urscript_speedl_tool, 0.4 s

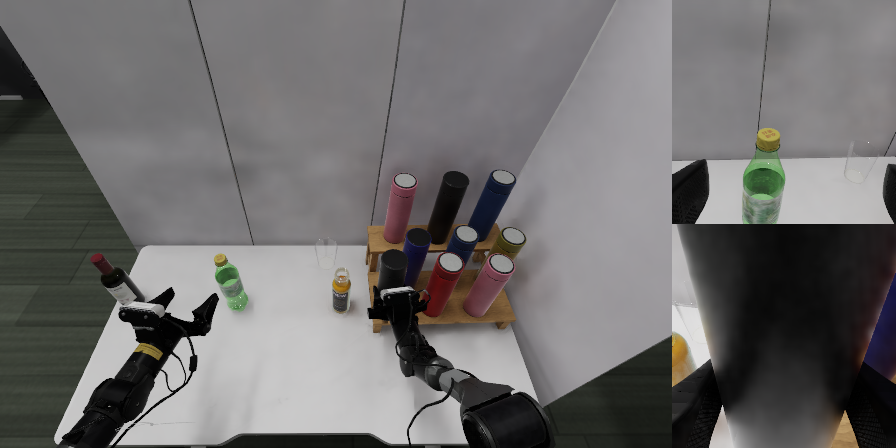R 143 780 466, -16 30 94, 99 0 17, 64. L -301 648 367, 21 20 96, 97 -13 -19, 98. Camera 962, 0 75 66, 100 -1 0

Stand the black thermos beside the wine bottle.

speedl(in_tool([-0.015, -0.203, -0.060, 0.86, 0.01, -0.22]), a=5) # right
rq_move(119) # right
speedl(in_tool([-0.069, 0.191, 0.088, -0.84, 0.02, 0.43]), a=5) # left
rq_move(0) # left
